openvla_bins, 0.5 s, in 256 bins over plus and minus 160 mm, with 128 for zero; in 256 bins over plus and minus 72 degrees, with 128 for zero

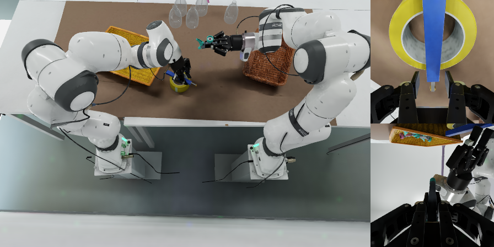R 109 -385 1040, -100 6 -2, 6 94 -33, 16. L 10 -227 1113, 39 47 79, 46 -84 27, 41. Camera 1054, 0 -33 -94

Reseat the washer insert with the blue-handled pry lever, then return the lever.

128 128 128 128 128 128 0 128 128 128 128 128 128 117
